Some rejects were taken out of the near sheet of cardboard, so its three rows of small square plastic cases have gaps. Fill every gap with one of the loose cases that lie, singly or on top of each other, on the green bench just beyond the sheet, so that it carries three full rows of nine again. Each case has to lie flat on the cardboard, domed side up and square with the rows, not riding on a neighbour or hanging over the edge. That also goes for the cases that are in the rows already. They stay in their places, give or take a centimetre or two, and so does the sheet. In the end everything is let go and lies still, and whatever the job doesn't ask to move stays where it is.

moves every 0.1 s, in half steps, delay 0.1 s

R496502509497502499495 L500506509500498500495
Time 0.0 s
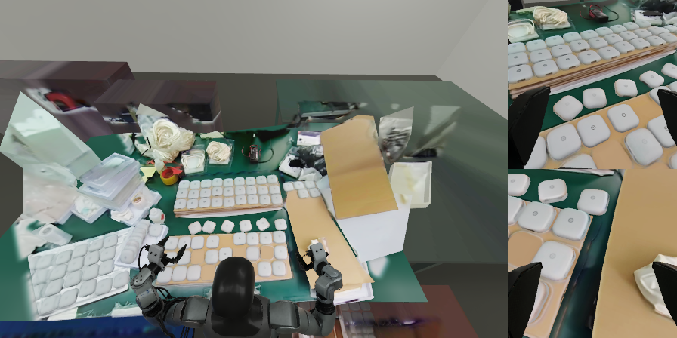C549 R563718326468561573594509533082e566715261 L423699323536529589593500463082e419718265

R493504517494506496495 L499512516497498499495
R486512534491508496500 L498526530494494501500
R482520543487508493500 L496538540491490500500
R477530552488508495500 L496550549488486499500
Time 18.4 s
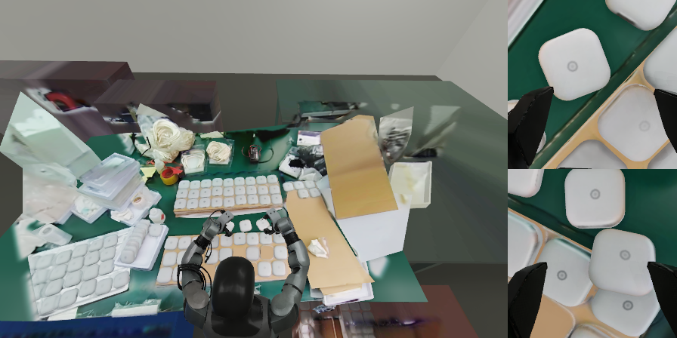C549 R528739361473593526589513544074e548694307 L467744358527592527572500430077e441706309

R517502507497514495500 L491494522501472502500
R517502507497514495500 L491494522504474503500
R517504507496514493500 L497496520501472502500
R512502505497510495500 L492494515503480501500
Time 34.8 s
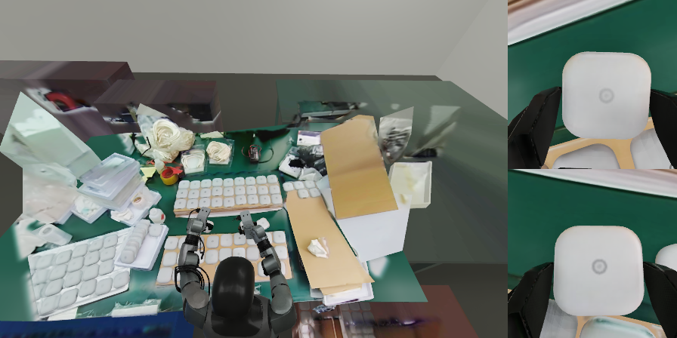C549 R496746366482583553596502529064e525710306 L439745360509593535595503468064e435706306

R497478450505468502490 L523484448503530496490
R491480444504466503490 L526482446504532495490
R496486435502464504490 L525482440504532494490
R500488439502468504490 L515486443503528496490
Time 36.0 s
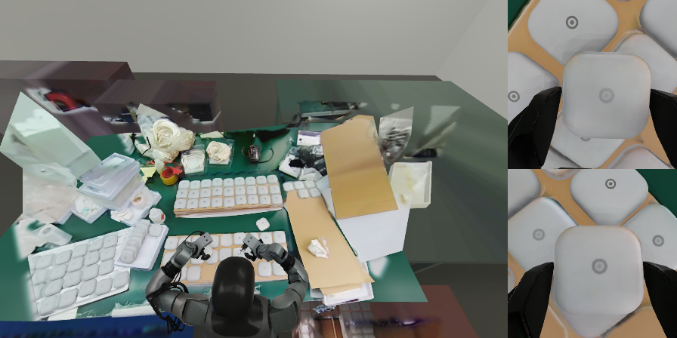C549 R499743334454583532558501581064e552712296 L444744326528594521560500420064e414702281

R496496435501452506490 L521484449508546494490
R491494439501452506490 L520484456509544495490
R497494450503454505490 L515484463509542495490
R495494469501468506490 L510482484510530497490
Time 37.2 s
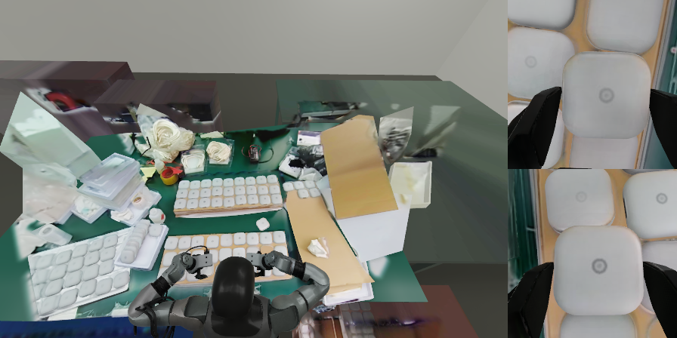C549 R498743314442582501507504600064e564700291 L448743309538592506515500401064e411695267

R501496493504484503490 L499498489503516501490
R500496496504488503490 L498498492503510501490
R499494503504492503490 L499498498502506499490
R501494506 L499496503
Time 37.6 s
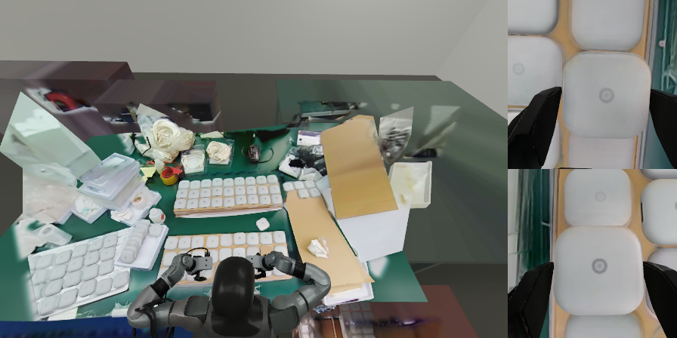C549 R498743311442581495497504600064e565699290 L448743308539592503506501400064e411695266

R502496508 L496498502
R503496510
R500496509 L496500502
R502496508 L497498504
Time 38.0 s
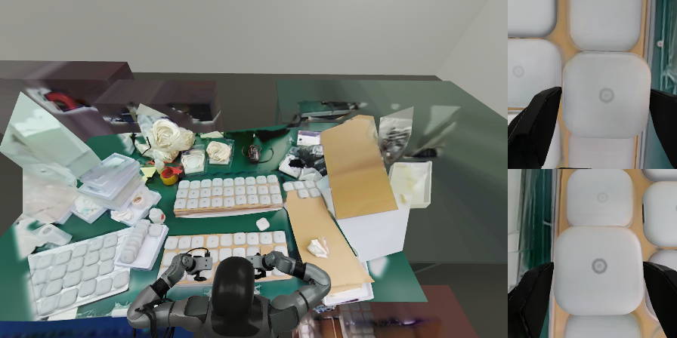C549 R498743311442581495497504600064e565699290 L448743308539592503505501400064e411695266

R501496506
R500498504
hold
hold
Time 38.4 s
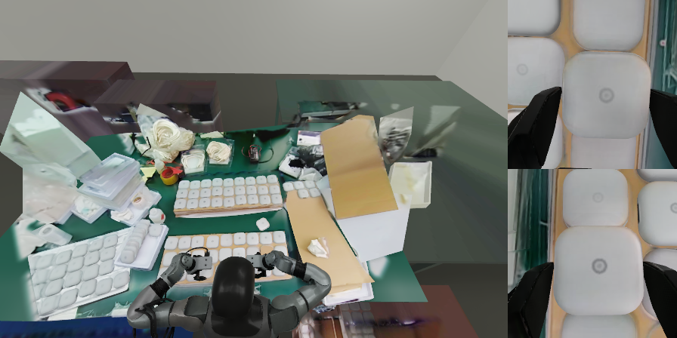C549 R498743312441581496498503600064e565699290 L448743308539592504506502400064e411695266

hold
hold
R499512498 L504512498
R498522496 L507522496502500499490
R498532496 L506532495
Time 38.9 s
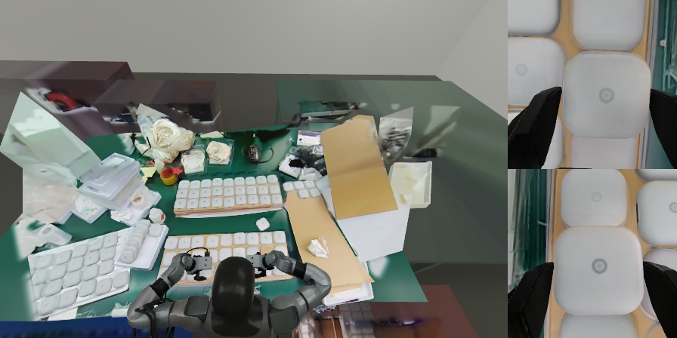C549 R498744312441581496498503600064e565699290 L448743308539592504506501400064e411695266

R498534496 L503536496
R499528498 L502530499
R499522498 L501524497
R501514497 L501514497
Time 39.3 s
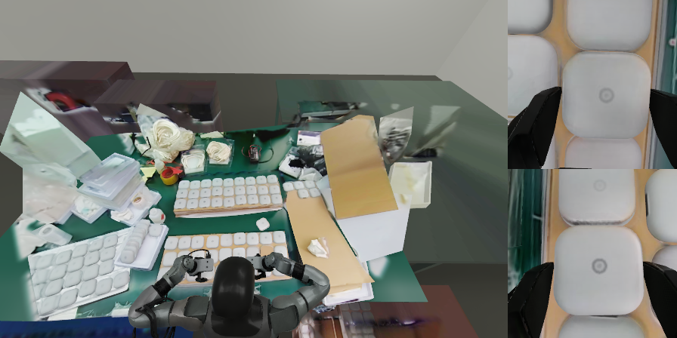C549 R498749312441581497498503600064e565702289 L449749308540592504506502400064e411696266

R499508498 L501508497
R501504497
R500504496
R500504496499498498514 L502502499500502500514
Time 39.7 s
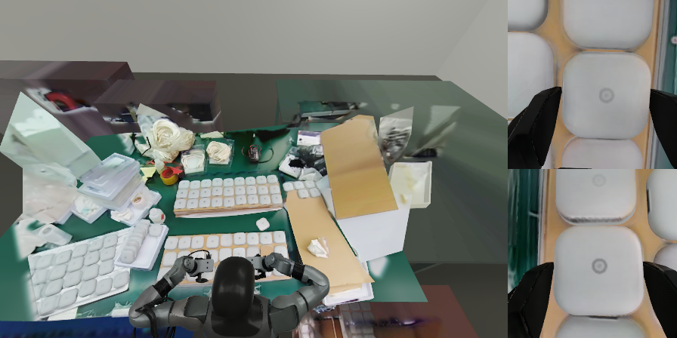C549 R498749312441581497498502600064e564702289 L449750307540592504506501400064e411697266

R500504496499498498506 L502502499502502499506
hold
hold
L500498504
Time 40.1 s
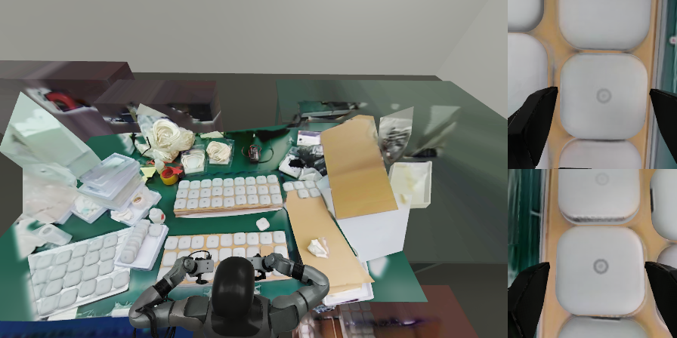C549 R498750312442581496497503600070e564703289 L449750307540592503505502400070e411697266

hold
hold
R500490500 L499490498
R500480500 L499482498
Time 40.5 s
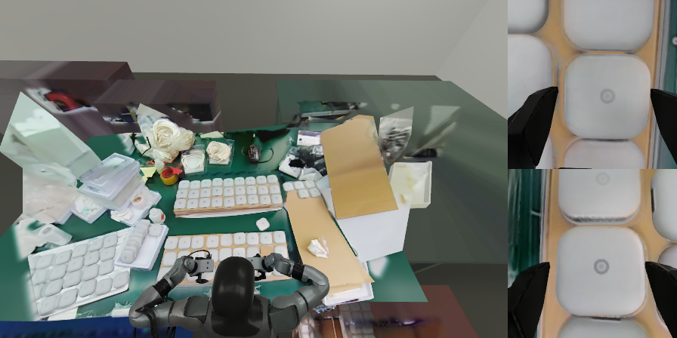C549 R498750312442581496497503600070e564702290 L449750307540592505505503400070e411697266

R500464500 L500466500
R498454501 L503456501
R505462518501508502507 L496462505500496500512
R509474536499516503507 L489472510501492497512
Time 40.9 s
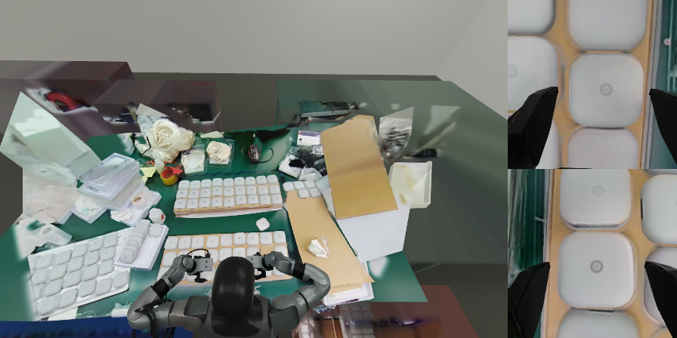C549 R498745313442581497497502600071e565700290 L448745308539592505505503400072e411695266

R518486561498526501505 L481476516500488496508
R522490578500532500500 L474476520501486493500
R520494570500528500500 L476478519500488496500
R521494572501528502500 L476478519502488495500
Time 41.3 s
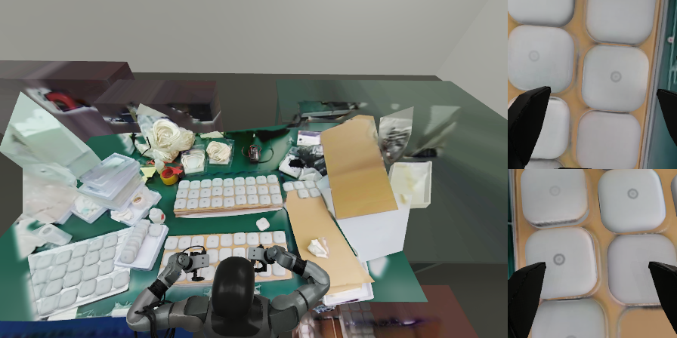C549 R501742322442582504510502599076e564699291 L445741310541591508512503401081e411696264

R522494578501530502500 L474476520502486495500
R522494578501530502500e485514514 L473476523502486495500
R523494580499532503500e481514516 L471474522499486494500
R529494586503536501500 L472472524501484493500
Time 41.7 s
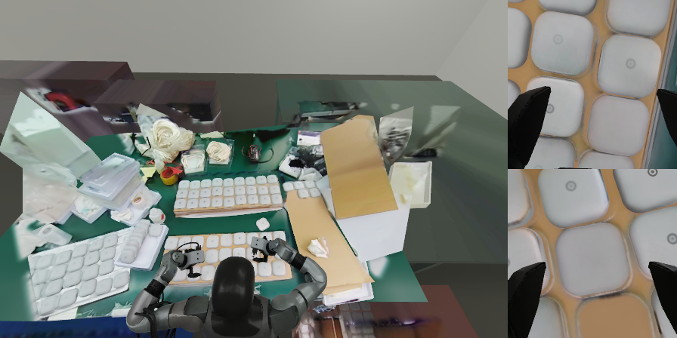C549 R504743334443581513526503597076e562700294 L440737313542590511519503402081e411696264

R529494573502530499500 L477476521502488495500
R527494574502532499500 L475476522502486495500
R526494581503538501500 L472474524501484493500
R520494562503530501500 L480478517502488495500e499482503
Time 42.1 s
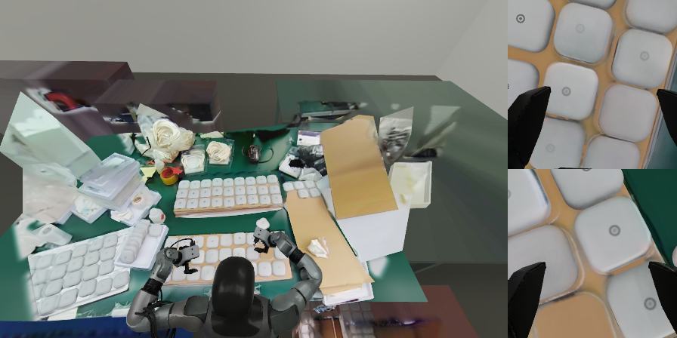C549 R509743347447581523545504589076e558702297 L435734317544589516529503404081e411695264

R524494560503532501500 L480478517502488495500e499480503
R525494566503534501500 L479474520504486494500
R525494575503542501500 L473468530506480490500
R528494571502542499500 L474472524504480491500
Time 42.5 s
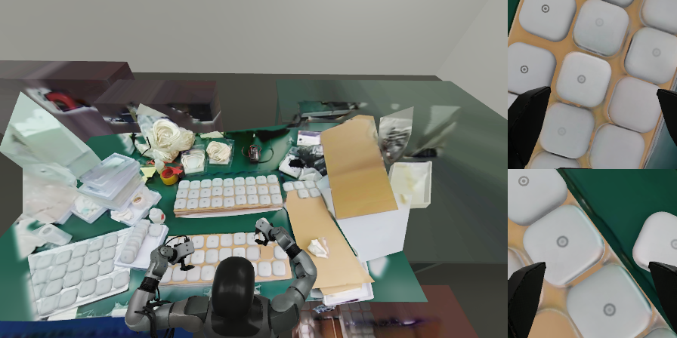C549 R511743356451581531559504581076e555702300 L431731319545587519536502407081e411694265

R521494550502532499500 L482480518502486495500
R519494542502528499500 L485482514502488495500
R517494538503526501500 L487482514502490495500
R514492540503526501500 L487482514502488495500e500482504
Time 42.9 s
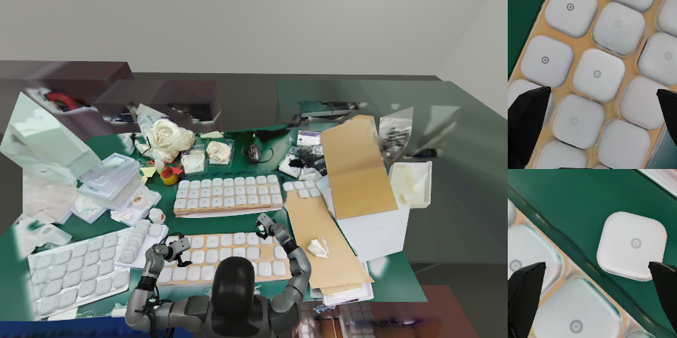C549 R515744364460582540574503567076e550703303 L427728322545586525545502411081e411693265

R511492530503520501500 L490484512502492495500e499480503
R511492526503518501500 L494486510503494496500
R509492522503516501500 L498486510504496495500
R507490523503514501500 L499490507
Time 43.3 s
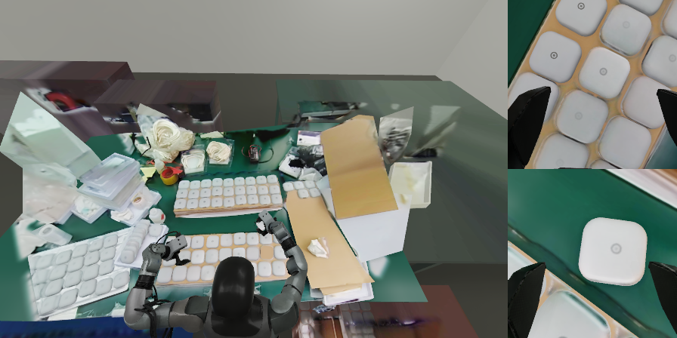C549 R517745368464582545581503559076e547703305 L426727323546585526548501412081e410691265

R505490522503514501500 L498492505501496497500
R506490521503514501500 L496492506
R506492521503514501500 L496492506
R506490517503510501500 L498492505
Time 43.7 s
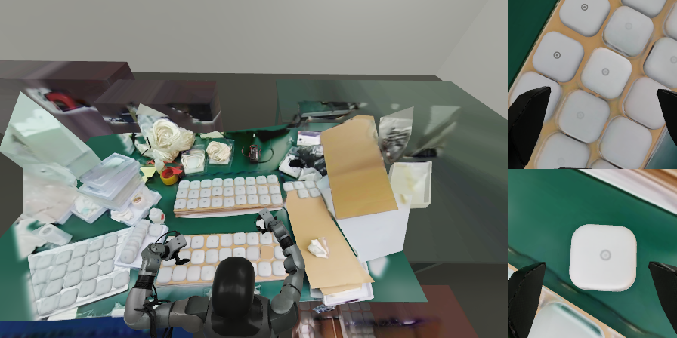C549 R518745371468582547585503552076e545703306 L425726323546585527550501413081e410691266

R504490512503506501500 L502492504
R502488508 L504494503
R499490507 L504494503
R498490505 L504494503
